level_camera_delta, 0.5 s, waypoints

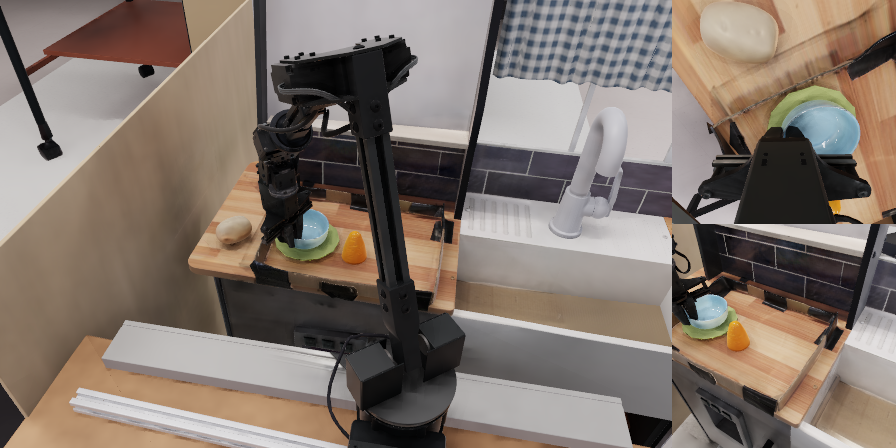R -67 515 583, 3 100 7, 61 -8 79, 5. Camera 544, 0 64 77, 100 0 0

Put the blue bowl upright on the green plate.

R500478498500500500524
